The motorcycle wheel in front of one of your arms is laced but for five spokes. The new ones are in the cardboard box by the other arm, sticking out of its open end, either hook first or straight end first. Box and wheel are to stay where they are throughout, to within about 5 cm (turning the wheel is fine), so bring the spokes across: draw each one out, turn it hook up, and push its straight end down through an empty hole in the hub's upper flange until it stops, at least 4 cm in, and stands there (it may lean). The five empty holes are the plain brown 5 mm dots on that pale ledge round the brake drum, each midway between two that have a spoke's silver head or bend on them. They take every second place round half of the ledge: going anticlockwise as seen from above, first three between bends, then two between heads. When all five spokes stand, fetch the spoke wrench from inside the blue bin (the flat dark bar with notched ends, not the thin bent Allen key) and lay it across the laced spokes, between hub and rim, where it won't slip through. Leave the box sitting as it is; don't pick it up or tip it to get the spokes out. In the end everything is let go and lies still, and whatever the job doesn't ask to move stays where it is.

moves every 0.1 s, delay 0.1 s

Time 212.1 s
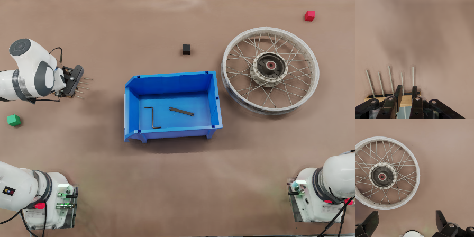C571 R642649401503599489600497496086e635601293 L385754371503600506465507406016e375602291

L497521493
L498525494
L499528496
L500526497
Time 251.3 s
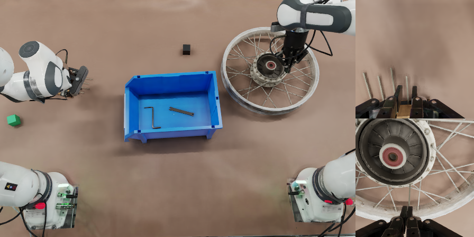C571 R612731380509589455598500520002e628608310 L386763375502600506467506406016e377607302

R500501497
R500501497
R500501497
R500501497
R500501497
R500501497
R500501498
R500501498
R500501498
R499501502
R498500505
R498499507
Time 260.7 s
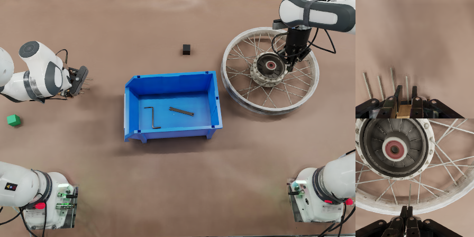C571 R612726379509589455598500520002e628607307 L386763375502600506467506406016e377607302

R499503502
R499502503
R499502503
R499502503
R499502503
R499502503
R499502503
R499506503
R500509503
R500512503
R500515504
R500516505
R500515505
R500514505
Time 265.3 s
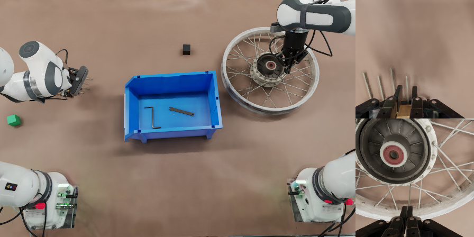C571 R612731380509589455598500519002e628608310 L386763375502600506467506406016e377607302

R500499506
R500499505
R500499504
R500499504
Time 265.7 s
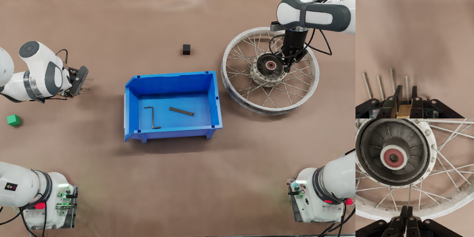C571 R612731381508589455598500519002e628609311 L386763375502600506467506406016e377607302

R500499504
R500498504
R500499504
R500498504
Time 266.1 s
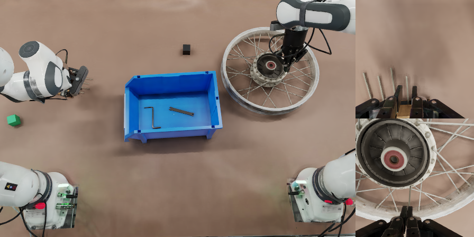C571 R611731382508589455598500519002e628609312 L386763375502600506467506406016e377607302

R500498504
R500498503
R500499502
hold
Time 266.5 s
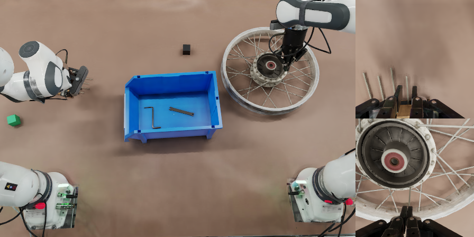C571 R611731383508589455598500519002e627609312 L386763375502600506467506406016e377607302

hold
R500500500
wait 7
R500496500
R500491500
R501488498
R501484497
R503481494
R504479491
R504481491
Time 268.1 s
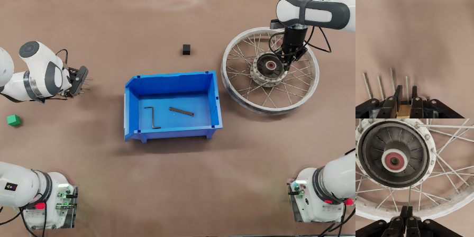C571 R611729383508589455598500519002e628609312 L386763375502600506467506406016e377607302

R504482491
R504484491
R504485491
R504486490
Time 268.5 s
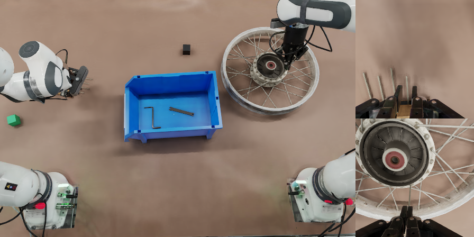C571 R611728383508589455598500519002e628609311 L386763375502600506467506406016e377607302

R503488491
R503492492
R503497493
R503499493
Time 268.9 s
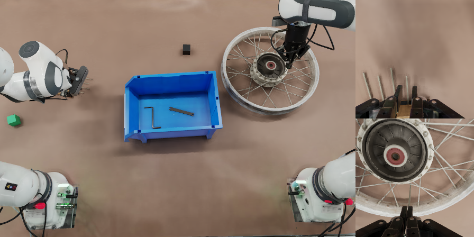C571 R612725382509589455598500519002e628608309 L386763375502600506467506406016e377607302

R503500492
R503500493
R503500493
R503500493
R503500493
R503500493
R503500493
R502499495
R502498497
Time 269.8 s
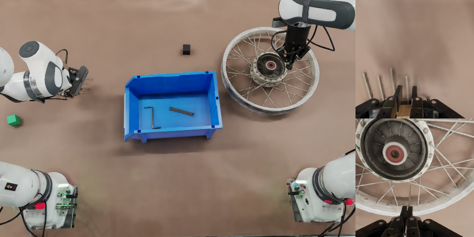C571 R612726381509589455598500519002e628607309 L386763375502600506467506406016e377607302

hold
hold
hold
hold
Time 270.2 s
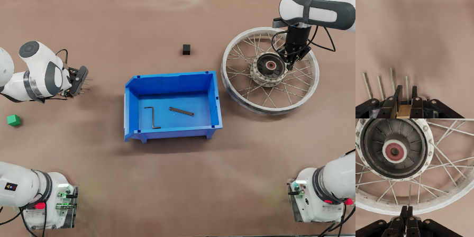C571 R612725380509589455598500519002e628607307 L386763375502600506467506406016e377607302

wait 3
R500502501505499501498
R500504501509499502498
R500507500508499502498
R501508497506499501498
R501506497503499501498
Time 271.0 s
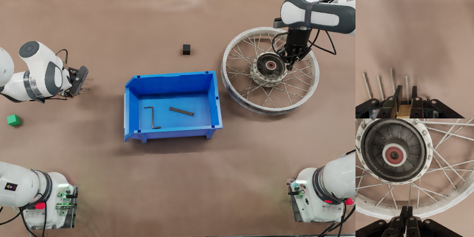C571 R612727380508592461598499519002e628606305 L386763375502600506467506406016e377607302

R500506499
R500507501
R499507503
R499507503
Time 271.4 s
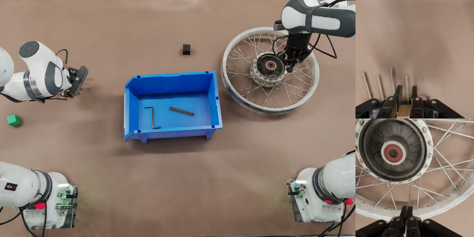C571 R613728379508592462598499519002e628605304 L386763375502600506467506406016e377607302

R499507503
R499507503
R499508504
R499508504
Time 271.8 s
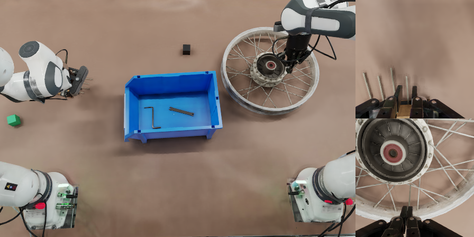C571 R613729379508592462598499519002e628605304 L386763375502600506467506406016e377607302

R499508504
R499508504
R499509503
R499509503
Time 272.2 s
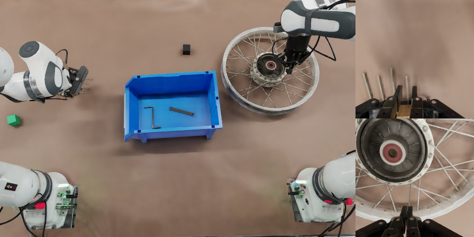C571 R613730379508592462598499519002e628605304 L386763375502600506467506406016e377607302

R499509503
R499509503
R499509503
R499510503
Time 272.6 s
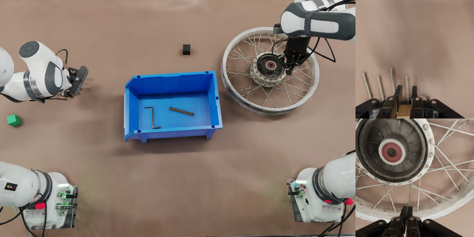C571 R613731378508592462598499519002e628605304 L386763375502600506467506406016e377607302

R500510503
R500510503
R499509504
R499508505
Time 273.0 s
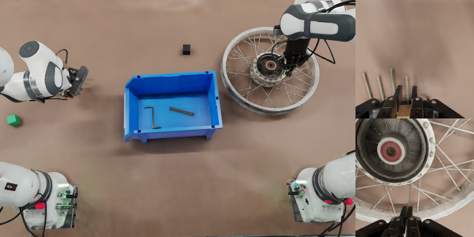C571 R613732377508592462598499519002e628605304 L386763375502600506467506406016e377607302

R499506506
R499506506
R499506506
R499506506
R499506506
R499506506
R499506505
R499505504
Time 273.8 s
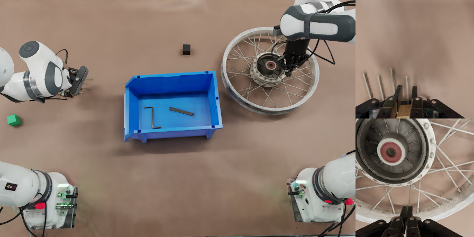C571 R613733378508592462598500520002e628605304 L386763375502600506467506406016e377607302

R499503504
R499500504
R499498504
R499497504
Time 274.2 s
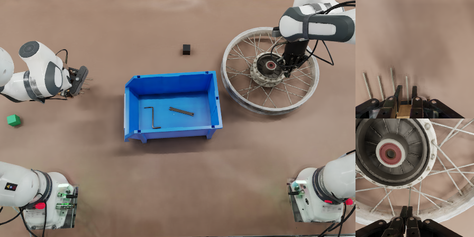C571 R613734378508592462598500520002e628606305 L386763375502600506467506406016e377607302

R499497504
R500497503
R500497503
R500498501
hold
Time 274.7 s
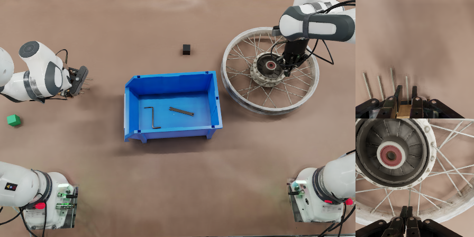C571 R613734379508592463598500520002e628606305 L386763375502600506467506406016e377607302

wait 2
R500496500
R500492500
R500488500
R500485500
R500485500
R499485500
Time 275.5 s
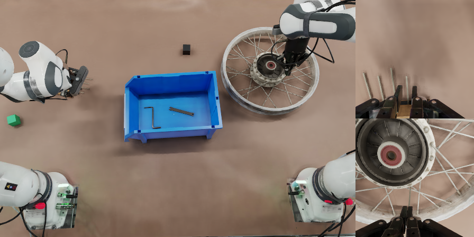C571 R613732379508592462598500520002e628606305 L386763375502600506467506406016e377607302

R499487501
R498489501
R498491501
R498492502
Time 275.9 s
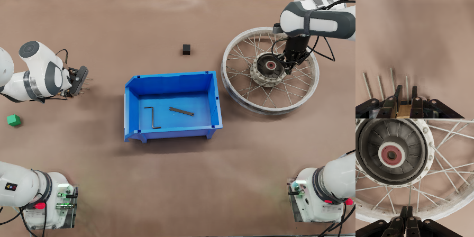C571 R613731379508592461598500520002e628606305 L386763375502600506467506406016e377607302

R498493502
R498494502
R498495502
R498495502
R498495502
R498495502
R498495502
R498495502
R498496502
R498496501
R498497501
R499499497
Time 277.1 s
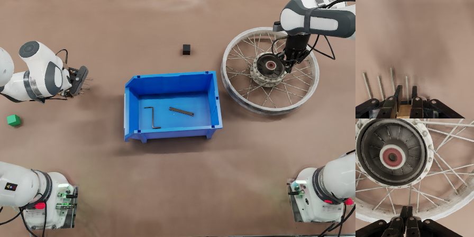C571 R613730381508593463598500520002e628606305 L386763375502600506467506406016e377607302

R499501494
R500502493
R500502493
R500502493
R500502493
R500502493
R500502493
R500502493
R500502493
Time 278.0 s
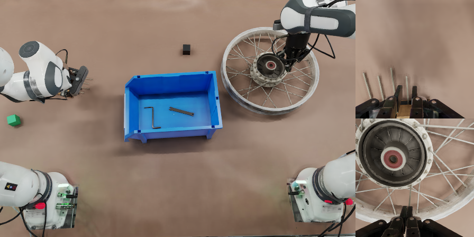C571 R613730381508592463598500520002e628606305 L386763375502600506467506406016e377607302

R499502494
R499501496
R499500498
R499499498
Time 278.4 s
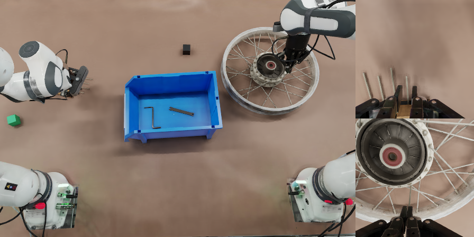C571 R613730380508592462598500520002e628606305 L386763375502600506467506406016e377607302

R499499498
R499499498
R499499498
R499499498
R498499498
R498499499
R498499499
R498499499
R498499499
R498499499
R498499499
R498499500
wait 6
R499502500
R499502500
hold
hold
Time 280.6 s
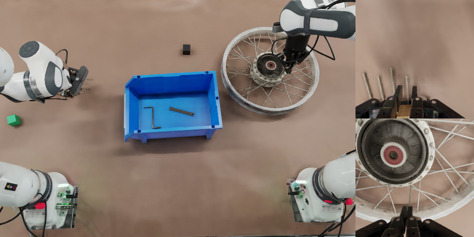C571 R612730379508592462598500520002e628605305 L386763375502600506467506406016e377607302

R499501501
hold
hold
hold
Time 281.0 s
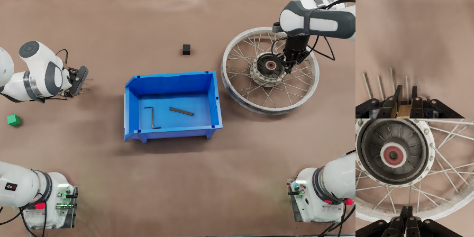C571 R612730380508592462598500520002e628605305 L386763375502600506467506406016e377607302

R499506501
R499507502
R499507503
R499506504
